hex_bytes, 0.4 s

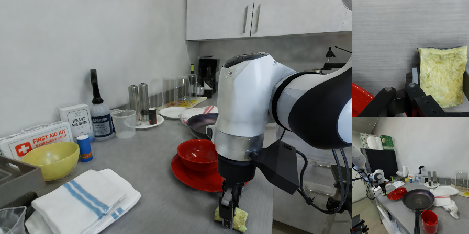R 121 344 311, 2 100 -1, -51 0 -86, 46. Camera 363, 0 32 95, 100 1 0

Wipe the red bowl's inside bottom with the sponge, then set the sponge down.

8037FF82E80080080032C
